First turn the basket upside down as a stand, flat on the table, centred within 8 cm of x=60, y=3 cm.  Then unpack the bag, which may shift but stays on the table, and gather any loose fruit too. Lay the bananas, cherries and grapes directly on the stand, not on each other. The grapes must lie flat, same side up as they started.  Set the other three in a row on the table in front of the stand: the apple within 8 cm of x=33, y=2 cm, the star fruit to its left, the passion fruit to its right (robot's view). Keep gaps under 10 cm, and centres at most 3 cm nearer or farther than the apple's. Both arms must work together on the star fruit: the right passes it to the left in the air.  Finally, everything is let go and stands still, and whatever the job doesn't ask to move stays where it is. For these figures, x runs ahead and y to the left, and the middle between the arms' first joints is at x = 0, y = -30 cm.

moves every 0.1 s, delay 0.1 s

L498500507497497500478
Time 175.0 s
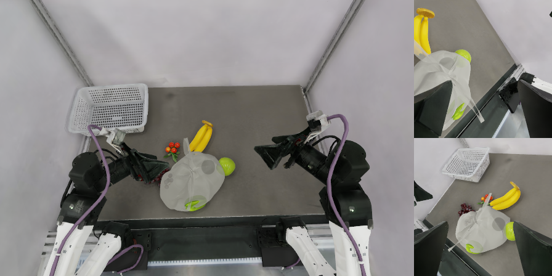C561 R543640327435514575572542555087 L466661323575516564557436449087

L495501513494493500478
L488503531487484499484
L481501545482477498500
L469500563477466497500
L457503575474457497500
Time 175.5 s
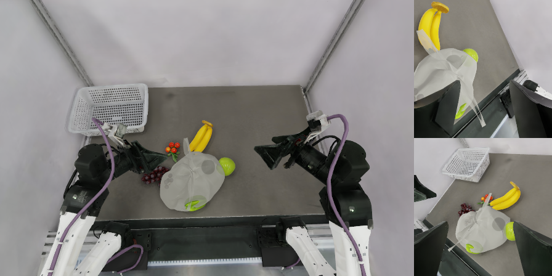C561 R543640327435514575572542555087 L463665332567527569563430466065

L446510579473450498500
L439516577473446499500
L430522571474443500500
L424521566478442501500
L417524560481441504500
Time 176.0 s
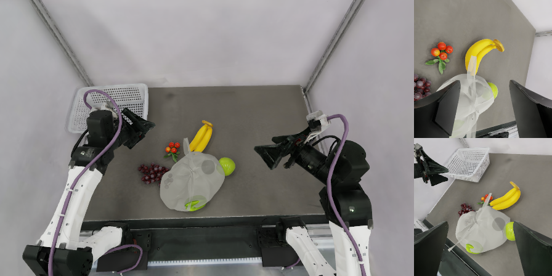C561 R543640327435514575572542555087 L443676364518559579562431538065

L414528553483441506500
L411529544485442509500
L408529537487443512500
L406527528490445516500
L406526521492446519500
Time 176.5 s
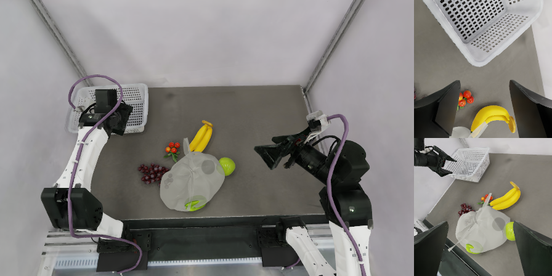C561 R543640327435514575572542555087 L413692383465575556528452583065

L415521511494453520500
L424514506496459520500
L441505499498469517500
L454497496500476515500
L469491494501484511500
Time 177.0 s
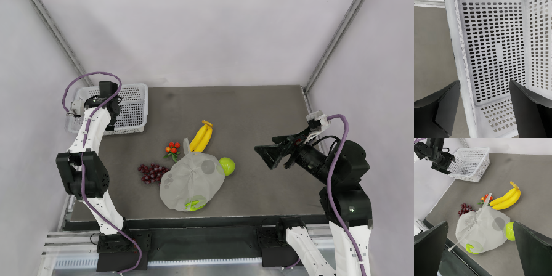C561 R543640327435514575572542555087 L391703388433570527498463593065

L479488495502489508500
L485488496502492506500
L487489496501494505500
L488490496501495504500
L489490497500496504500
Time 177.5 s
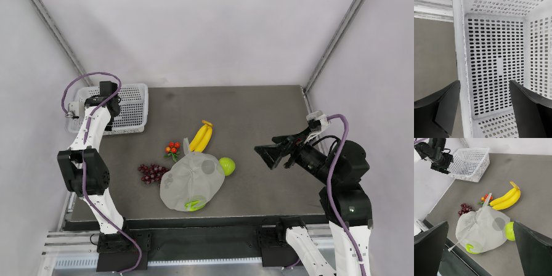C561 R543640327435514575572542555087 L388702387429567523494462592065

L489491497500496504500
L489491497500496504500
L489491497500496504500
L489491497500496503500
L490491497500496503500
L490492497500496503500
L490493497500496503500
L490493497500496503500
L490493497500496503500
L490493497500496503500
L490493497500496503500
L490493497500496503500
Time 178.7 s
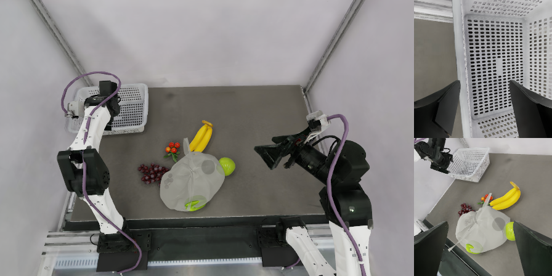C561 R543640327435514575572542555087 L388702387429566523494462592065

L490494497500496503500
L493496497500497503500
L496498497
L498499498
hold
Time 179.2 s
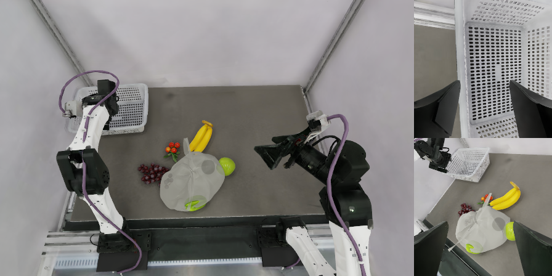C561 R543640327435514575572542555087 L386700387427565521492461592065

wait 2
L502503497
L504507496498500500500
L507516494496499499500
L510525492493499499500
L512538492490499499500
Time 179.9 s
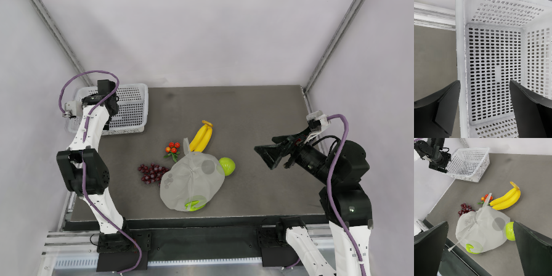C561 R543640327435514575572542555087 L385700386426564520491461592065

L512548493487499499500
L512551496486500499500
L510549498487501499500
L508537499490501499500
L506524501494501500500
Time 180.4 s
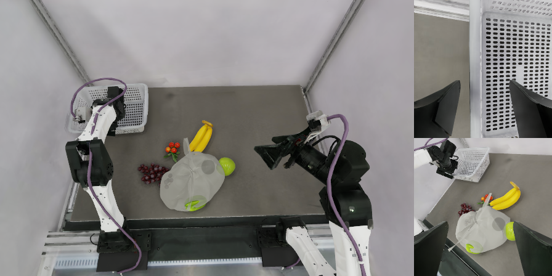C561 R543640327435514575572542555087 L387718385427568508489476596065

L506511501497501500500
L506504502
L506500502500501500460
L506499502500501500460
L506500502500501500460
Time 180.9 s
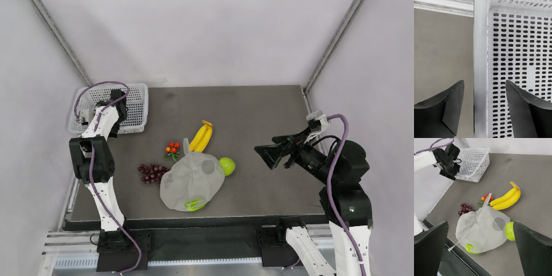C561 R543640327435514575572542555087 L387721385427568507488478597026

L506500502500502500473
L506500501499502500477
L506501501499502500487
L506501500498502500487
L506501500498502500487
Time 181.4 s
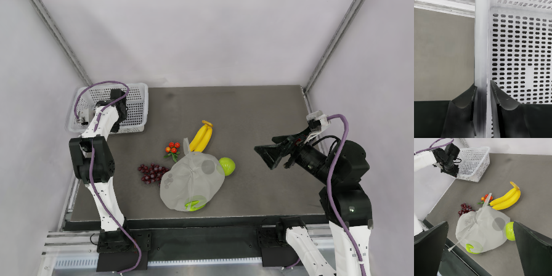C561 R543640327435514575572542555087 L387721386427568507488476596013

L507498499
L507495498
L509487496497503500490
L510479495497505500490
L513468494494510500490
L514459492493514500490
L516450493490522500490
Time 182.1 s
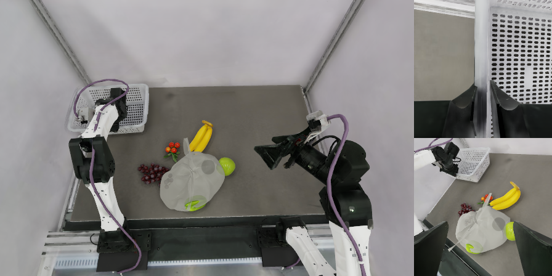C561 R543640327435514575572542555087 L387718385427568506489480597013

L517444492488528500490
L518441495487533500490
L519441498487536501490
L520445503487538502490
L520448507488539503490
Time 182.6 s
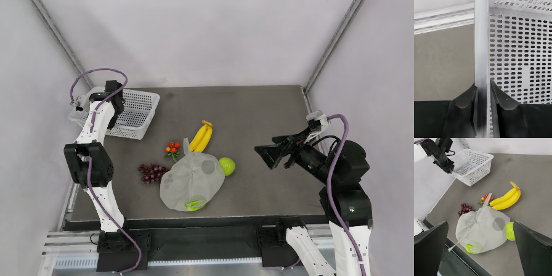C561 R543640327435514575572542555087 L390706382429569513518500598013

L519449511489539504490
L517449513491539505490
L515449515492539506490
L513450517493540507490
L512451520495541508490
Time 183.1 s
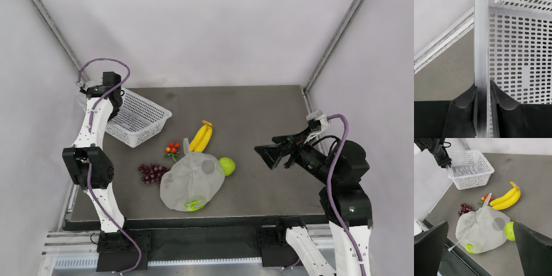C561 R543640327435514575572542555087 L393696385435571527558524578013

L512452522496541509490
L512452523498541510490
L511452525499542511490
L511453526501542511490
L511453526502543512490
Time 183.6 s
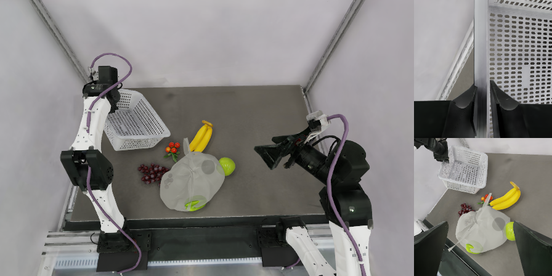C561 R543640327435514575572542555087 L393690389441570540579539547013

L510454527504543513490
L510455527506543514490
L510457526507543515490
L508458526509543515490
L509458526512543516490
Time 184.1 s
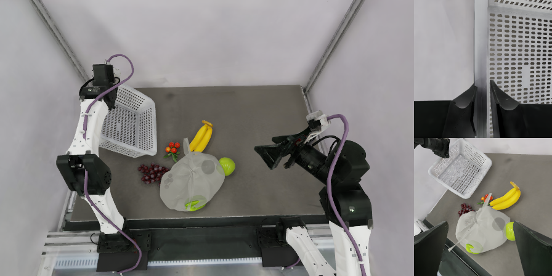C561 R543640327435514575572542555087 L394685396456567560584554501013

L511456526514544516490
L514455527517544516490
L517455527518545516490
L518456526520545515490
L520456525522545515490
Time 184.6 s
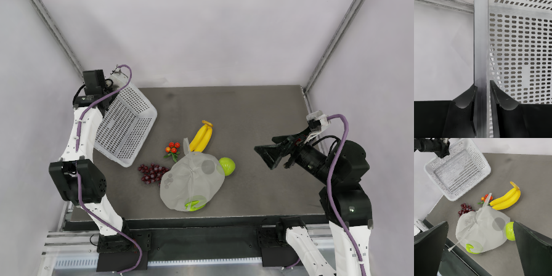C561 R543640327435514575572542555087 L394683400475562574571564471013

L522455524524546515490
L524454524525546514490
L526452523527547514490
L528449521528547513490
L530448520530547512490
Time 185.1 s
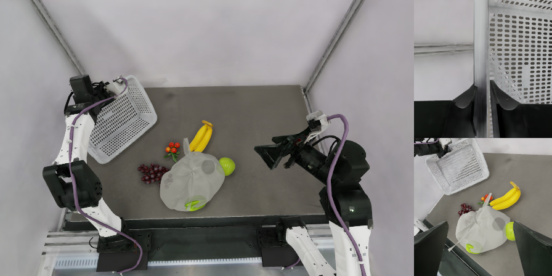C561 R543640327435514575572542555087 L395682406506551586544576452013

L531448519531547511490
L532452518532548509490
L532458517531548508490
L531461516532545507490
L530458514534543507490
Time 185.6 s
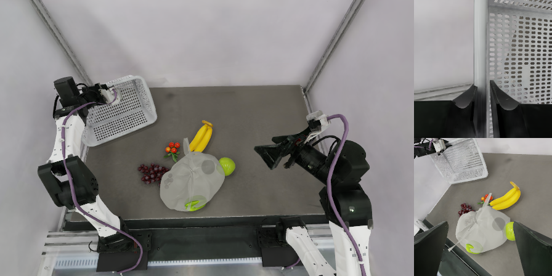C561 R543640327435514575572542555087 L397678411537537585522586453013

L530454511536538507490
L529452509537533507490
L527456507537527506490
L526461506536523506490
L523469504534518506490
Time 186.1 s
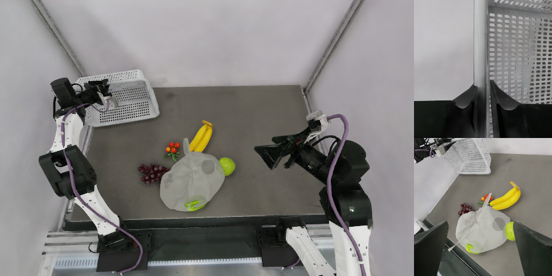C561 R543640327435514575572542555087 L400676417559519578508595471013

L522480502531515505490
L521487501528513504490
L521488500527511504490
L521488497528510505490
L521487494528509506490
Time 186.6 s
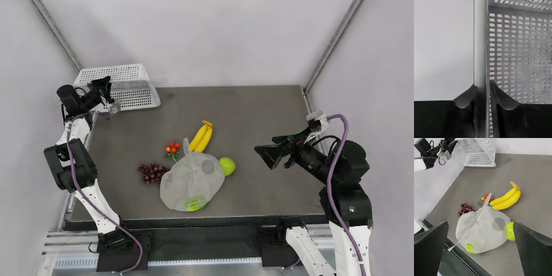C561 R543640327435514575572542555087 L401678422563502577505600493013

L522488492528509506490
L523492490527509506490
L522496488524508505490
L522499486521508505490
L520502486516507505490
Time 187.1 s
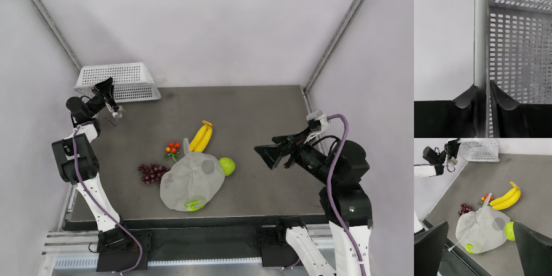C561 R543640327435514575572542555087 L402683423565487575503599515013

L519505487512507504490
L519507488509506504490
L518509489507506504490
L517509490505506503490
L517508491504506503490
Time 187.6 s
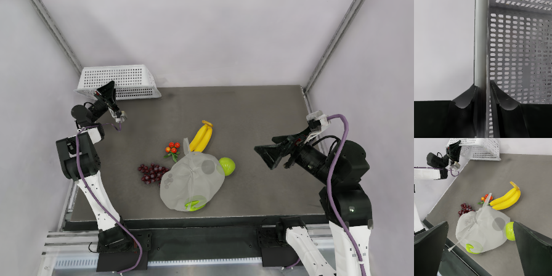C561 R543640327435514575572543555087 L403685422566482573501597524013

L517507491503506503490
L517507492502506503490
L517506492501506502490
L516506492501506502490
L516506493501506502490
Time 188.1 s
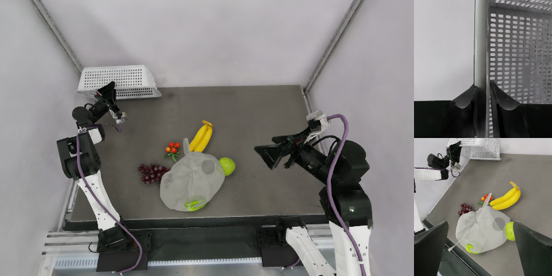C561 R543640327435514575572543555087 L403686422566481572501597525013

L516506493501506502490
L516506493501506502490
L516506493501505502490
L516506493501505503490
L516506493500505502490
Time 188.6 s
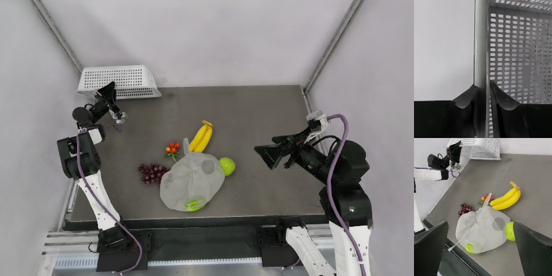C561 R543640327435514575572543555087 L403686422566481572501597525013

L516505493500506502490
L516505493500505502490
L516505493500505502490
L516506493500505502490
L516505493500505502490
L516505493500505502490
L516505494500505502490
L516505494500505502490
L516505494500506502490
L516505494500505502490
L516505494500505502490
L516505494500505502490
L516505494500505502490
L516505494500506502490
L515505494500505502490
L513504495500505502490
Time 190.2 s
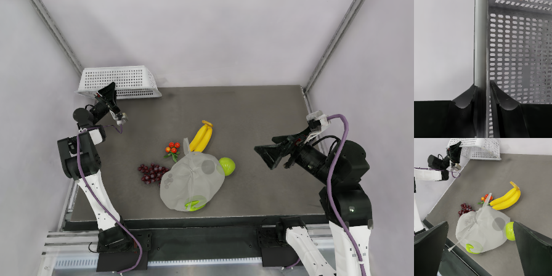C561 R543640327435514575572543555087 L404686421567480572500596526013

L511504496500504502490
L510503496499504502490
L509503496499504502490
L509504495499503501514
L509504493498502501508
L509505489497499500507
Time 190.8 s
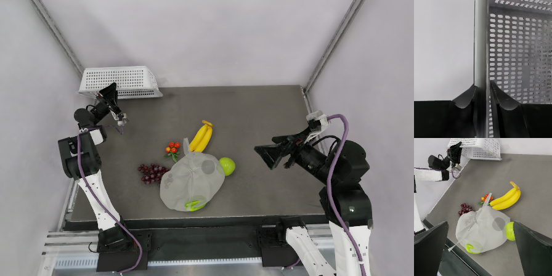C561 R543640327435514575572543555087 L405688420567481571501597525023

L507500485497496500500
L504495480497491499513
L502488477498487498513
L500484475499483499510
L498484475499481499500
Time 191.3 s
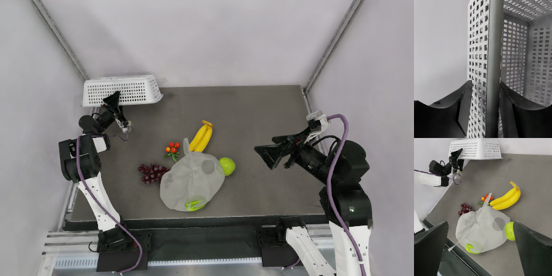C561 R543640327435514575572543555087 L408696413560487579504599514034

L497486474499478500518
L495488473499477500518
L493492472497476501533
L492495472496476502521
L491500472495478503515
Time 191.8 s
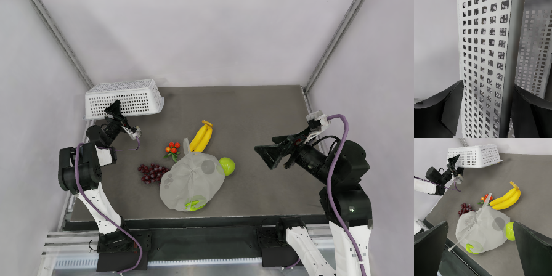C561 R543640327435514575572543555087 L409700403541495591504600504064

L491504472494480503500
L491509474494484504515
L492513475493487504515
L494515478494492504511
L496516481494496503500
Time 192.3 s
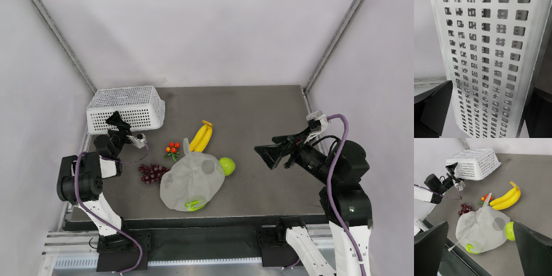C561 R543640327435514575572543555087 L407713391519513597503599486086

L498516484494499503500
L500522486491500502500
L501523488489501502500
L501523490488501501500
L500519491487501501500
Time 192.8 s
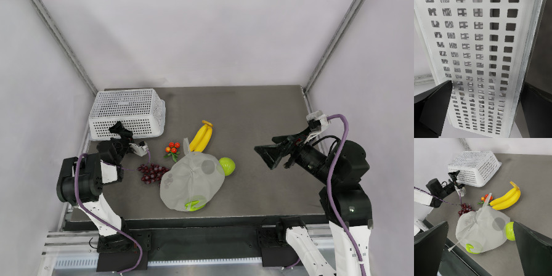C561 R543640327435514575572543555087 L407724385517528594502596471087

L501515491486501501500
L501507492487502501500
L500498494489502502500
L499492496490502502500
L500491495489502501500
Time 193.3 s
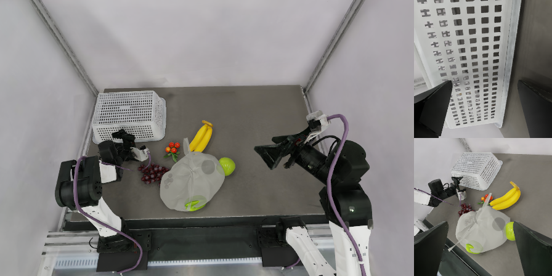C561 R543640327435514575572543555087 L407732381518545587503588454087

L500488491489502501500
L500485488490502501500
L500481486492502501500
L500479486494502500500
L499480490497501500500
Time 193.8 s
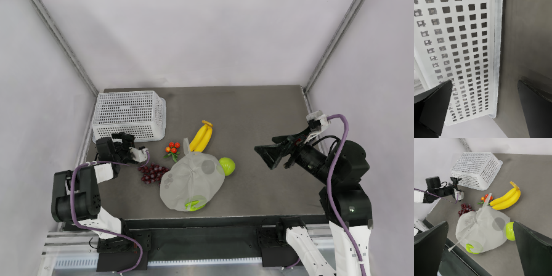C561 R543640327435514575572543555087 L408731375518558579503580440087

L498481493499501500500
L497484499
L497485502
L497484505503501501500
L497483507504501501500
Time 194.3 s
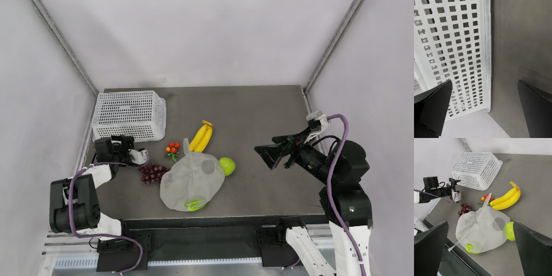C561 R543640327435514575572543555087 L409730371519563575503576435087

L496481508505501501500
L497479509506501501500
L497479510507501501500
L496478511507501501500
L496478511507501501500
L497478511507501501500
L497478511507501501500
L497478511507501501500
L497478511507501500500
L497478511507501500500
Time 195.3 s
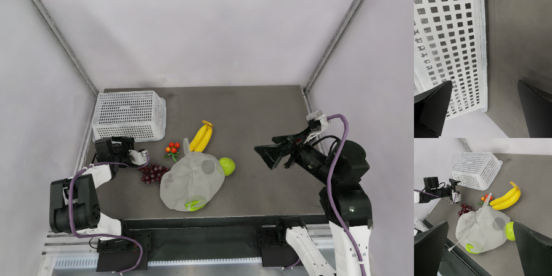C561 R543640327435514575572543555087 L409731370519564574503575434087

L497480510507501500500
L498484507505501500500
L498485507505501500500
L499485507505501500500
L499485507505501500500
L499486507505501500500
L499485507505501500500
L499485507505501500500
L499486507505501500500
L499486507505501500500
L499485507505501500500
L498479508507501500500
L498472508509501501500
L498455509513501502500
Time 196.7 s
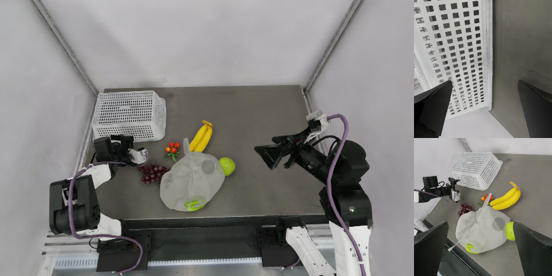C561 R543640327435514575572543555087 L408728371518563576503577436087

L498441510517502503500
L502430504519500500500
L506424499520499498500
L517436485513496487500
L528451474506494476500
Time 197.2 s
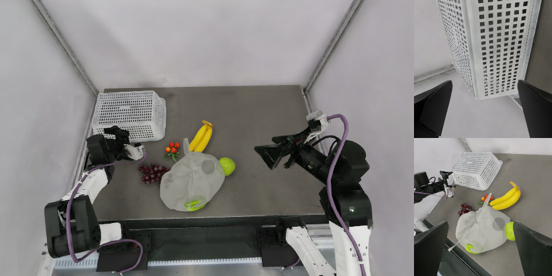C561 R543640327435514575572543555087 L408705372515545588501589454087

L541479457493490461500
L550502444483487451500
L550525434473484445500
L548539428467482443500
L538549434463481449500
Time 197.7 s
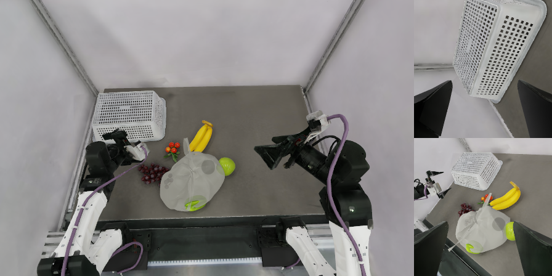C561 R543640327435514575572543555087 L424695357525539588541578453087

L532554441462481456500
L522554455464484468500
L516552466468486477500
L509541476476490485500
L507532484482493490500
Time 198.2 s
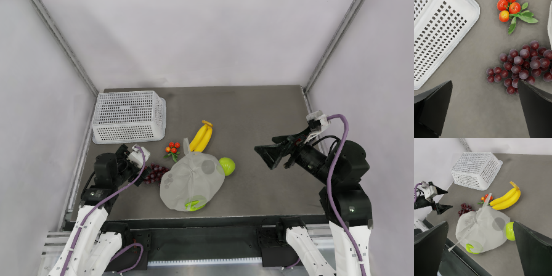C561 R543640327435514575572543555087 L435709339531558575577532444087

L504522490488496494500
L504514494493498496500
L504510496496499497500
L503507497497499498500
L503507497497500498500
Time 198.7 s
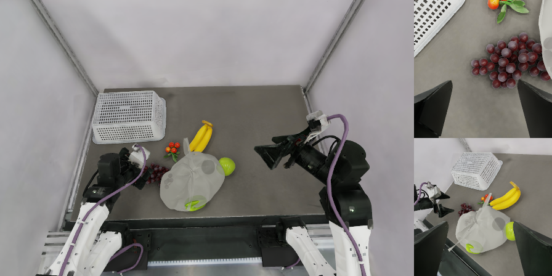C561 R543640327435514575572543555087 L435713337530563572580524445087

L503507497498500498500
L503507498498500498500
L503507498
L503506498
L503506498
L503506498
L503507498
L503506498
L503506498
L503504499
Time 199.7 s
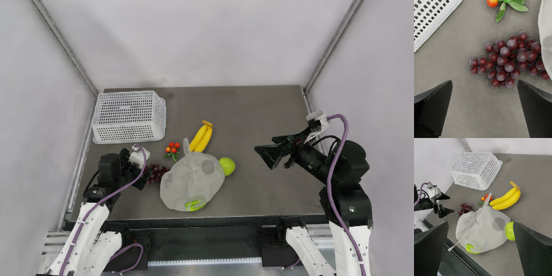C561 R543640327435514575572543555087 L435714337530563571580523445087

L503504499
L503504499
L503504499
L503503500
L502500501
L502499502
L502498502
